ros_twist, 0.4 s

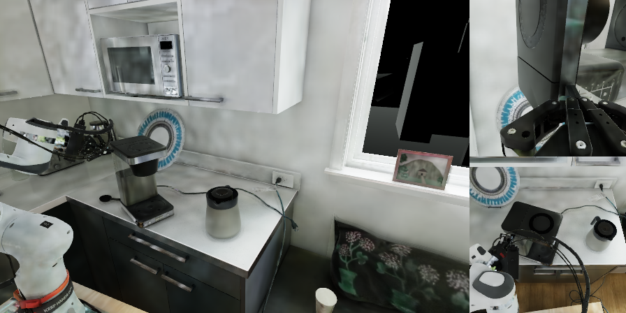R 448 174 325, 81 -35 -47, -44 17 -88, 0. Camera -283 -719 693, 86 36 -37, 38 -93 -1

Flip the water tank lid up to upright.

twist: {linear: {x: 0.013, y: -0.007, z: 0.001}, angular: {x: -0.01, y: 0.01, z: 0.00}}
gripper: {position: 0.000}
